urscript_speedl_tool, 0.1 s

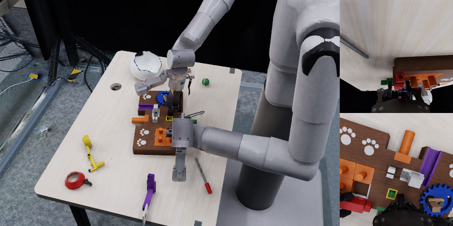R 2 946 905, -15 99 -4, -27 0 96, 0. L 38 935 789, 1 78 63, -100 -1 3, 34. Camera 984, 0 72 69, 100 0 0

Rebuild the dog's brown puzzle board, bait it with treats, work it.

speedl(in_tool([-0.008, -0.006, -0.044, 0.00, 0.00, 0.00]), a=5) # right
rq_move(255) # right
speedl(in_tool([-0.017, 0.001, -0.154, 0.00, 0.00, 0.00]), a=5) # left
rq_move(132) # left
